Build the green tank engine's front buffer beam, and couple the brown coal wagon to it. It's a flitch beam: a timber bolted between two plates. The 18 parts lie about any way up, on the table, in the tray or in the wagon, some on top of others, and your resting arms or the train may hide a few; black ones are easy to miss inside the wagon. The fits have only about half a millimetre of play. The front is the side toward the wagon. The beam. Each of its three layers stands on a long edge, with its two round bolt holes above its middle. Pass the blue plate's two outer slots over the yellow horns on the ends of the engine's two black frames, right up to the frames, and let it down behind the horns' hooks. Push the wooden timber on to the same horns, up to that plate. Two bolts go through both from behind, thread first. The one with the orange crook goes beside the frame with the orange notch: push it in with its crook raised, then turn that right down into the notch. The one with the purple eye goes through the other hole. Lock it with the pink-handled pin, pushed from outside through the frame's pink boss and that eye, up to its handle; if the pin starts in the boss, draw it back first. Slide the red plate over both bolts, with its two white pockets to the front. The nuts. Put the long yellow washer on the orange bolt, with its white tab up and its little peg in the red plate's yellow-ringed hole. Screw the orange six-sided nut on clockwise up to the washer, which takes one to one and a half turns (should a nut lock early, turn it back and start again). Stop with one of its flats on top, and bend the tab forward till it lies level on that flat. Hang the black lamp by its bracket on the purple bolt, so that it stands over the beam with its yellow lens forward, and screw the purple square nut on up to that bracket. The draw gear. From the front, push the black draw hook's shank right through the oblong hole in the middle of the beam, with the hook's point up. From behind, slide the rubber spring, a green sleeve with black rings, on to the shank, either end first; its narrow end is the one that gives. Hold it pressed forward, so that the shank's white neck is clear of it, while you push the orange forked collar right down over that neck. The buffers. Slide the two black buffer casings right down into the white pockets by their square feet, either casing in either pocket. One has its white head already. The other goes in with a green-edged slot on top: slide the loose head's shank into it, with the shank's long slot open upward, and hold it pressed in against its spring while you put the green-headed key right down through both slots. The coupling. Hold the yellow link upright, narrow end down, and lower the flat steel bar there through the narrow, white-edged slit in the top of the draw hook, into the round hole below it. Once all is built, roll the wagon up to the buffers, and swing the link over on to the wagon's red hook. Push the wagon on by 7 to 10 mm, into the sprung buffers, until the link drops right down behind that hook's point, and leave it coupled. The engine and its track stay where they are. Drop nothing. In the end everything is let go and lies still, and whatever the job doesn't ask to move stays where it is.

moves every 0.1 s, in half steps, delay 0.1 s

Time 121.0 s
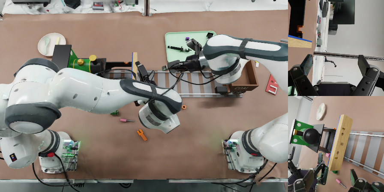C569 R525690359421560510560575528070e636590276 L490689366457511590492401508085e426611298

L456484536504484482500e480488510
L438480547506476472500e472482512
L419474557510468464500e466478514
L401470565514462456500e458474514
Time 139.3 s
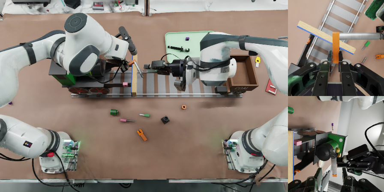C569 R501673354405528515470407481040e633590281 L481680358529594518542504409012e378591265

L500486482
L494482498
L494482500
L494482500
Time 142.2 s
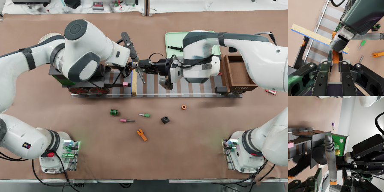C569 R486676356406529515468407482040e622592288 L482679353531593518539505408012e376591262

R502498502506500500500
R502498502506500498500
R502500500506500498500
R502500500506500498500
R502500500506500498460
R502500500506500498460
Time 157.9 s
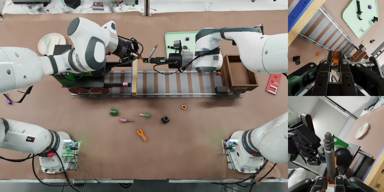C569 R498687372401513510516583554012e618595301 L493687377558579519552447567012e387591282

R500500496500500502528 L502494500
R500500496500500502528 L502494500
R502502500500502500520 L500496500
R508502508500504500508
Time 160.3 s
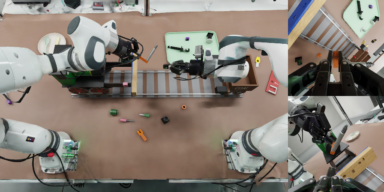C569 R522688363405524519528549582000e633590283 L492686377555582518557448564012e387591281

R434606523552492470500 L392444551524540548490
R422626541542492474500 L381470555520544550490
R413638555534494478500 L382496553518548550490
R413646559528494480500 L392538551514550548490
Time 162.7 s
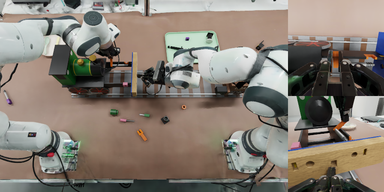C569 R489731373411537527528498596000e591610307 L450716395498599517600502503012e386595302

R486504502 L526508500498504496490
R486502500 L524508500498504496490
R486500498 L520510502
R486500498 L512508504
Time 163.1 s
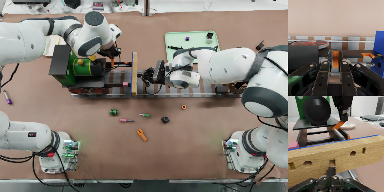C569 R489732374411537527529499596000e591611307 L453716395499599516600501501012e386595303

R486500498 L506506504
R486500498 L504504504
R486500498 L504502504
R486500498 L504502504
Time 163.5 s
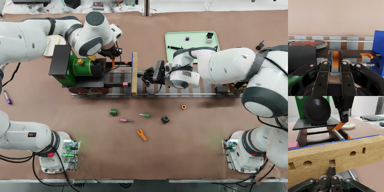C569 R489732374411537527529499596000e591611307 L453717395499599516600501501012e386595304

R486500498 L504502504
R486500498 L504502504
R486500498 L504502504
R486500498 L502502504
R486500498 L502502502
R486500498
R486500498
R486500498
R486500498
R486500498 L504502498
R486500498 L508504494500502502490
R486500498 L512506492
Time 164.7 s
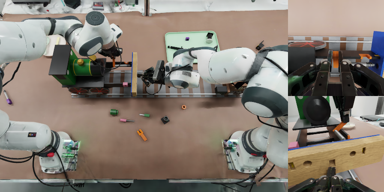C569 R489732374411537527529499596000e591611307 L454717395500599516600500501012e386595304

R486500498 L512506492
R486500498 L508504494
R486500498 L504502498
R486500498
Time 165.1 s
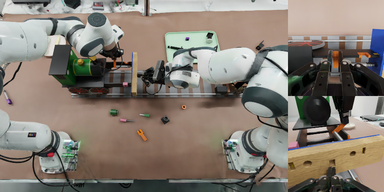C569 R489732374411537527529499596000e591611307 L455718394499599516600501499012e386596305

R486500498
R486498498
R486500498
R486500498
R486500498
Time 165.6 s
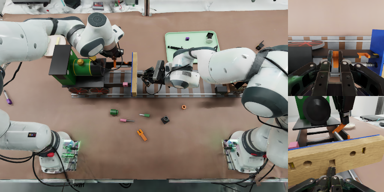C569 R489732374411537527529499596000e591611307 L456718395499599516600501500012e386596305

R486500498
R486498498
R486498498
R486498498
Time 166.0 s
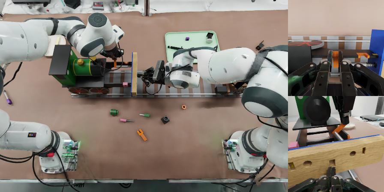C569 R489732374411537527529499596000e591611307 L456718394499599516600501500012e386596305

R486498498
R486498498 L504500500
R486498498 L510500500
R486498498 L516500500
R486498498 L520500500
R486498498 L520500500
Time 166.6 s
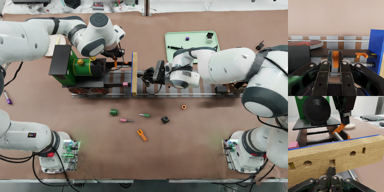C569 R489732374411537527529499596000e591611307 L457718394499599516600501500012e387596305

R486498498 L514500500
R486498498 L508500500
R486498498 L504502500
R486498498
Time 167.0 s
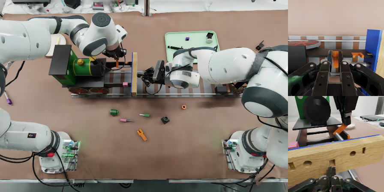C569 R489732374411537527529499596000e591611307 L459717394499599516600501500012e387596306

R486498498
R486498498
R486498498
R486498498
R486498498 L504500500
R486498498 L510500500
R486498498 L514500500
R486498498 L520500498
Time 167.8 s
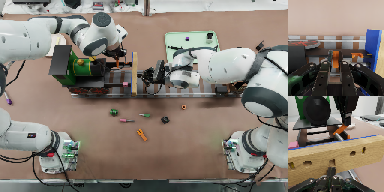C569 R489732374411537527529499596000e591611307 L460718394499599516600501500012e387597307

R486498498 L522500498
R486498498 L520500500
R486498498 L520500500
R486498498 L522500500
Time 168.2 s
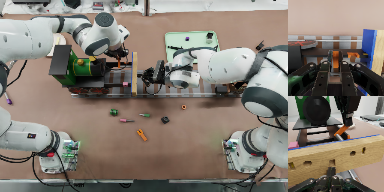C569 R489732374411537527529499596000e591611307 L462718394499599516600501500012e388597308

R486498498 L520500500
R486498498 L522500498
R486498498 L522500498
R486498498 L520500498
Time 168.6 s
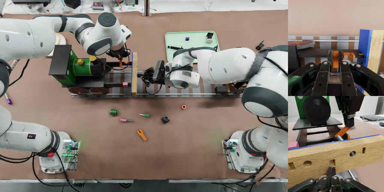C569 R489732374411537527529499596000e591611307 L464718394499599516600501500012e389598309

R486498498 L520500500
R486498498 L522500500
R486498498 L520500500
R486498498 L522500498
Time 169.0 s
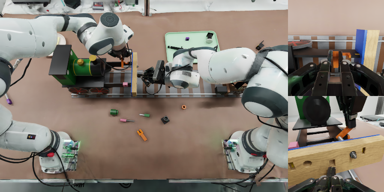C569 R489732374411537527529499596000e591611307 L467718394499599516600501500012e389599311

R486498498 L522500498
R486498498 L520500498
R486498498 L520500498
R486498498 L522500500
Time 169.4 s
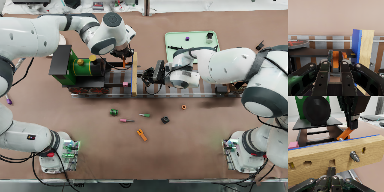C569 R489732374411537527529499596000e591611307 L470718394499599516600501500012e390599312

R486498498 L520500498
R486498498 L516500498
R486498498 L510500500
R486498498 L506500500
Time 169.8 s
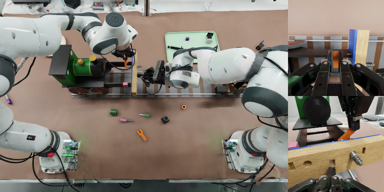C569 R489732374411537527529499596000e591611307 L472718394499599516600501500012e391600313

R486498498 L504500498
R486498498 L504500498
R486498498 L504500498
R486498498 L504500498
R486498498 L504500498
R486498498
R486498498
R486498498
R486498498
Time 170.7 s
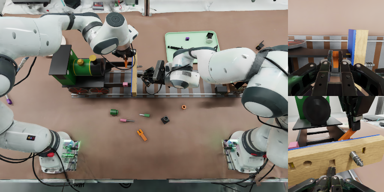C569 R489732374411537527529499596000e591611307 L472718394499599516600501500011e391600313

R486498498
R486498498 L500504502490502500490
R486498498 L500508504478502500490
R486498498 L502512506468502498490
R486498498 L504516508460502496490
R486498498 L506518508458504494490
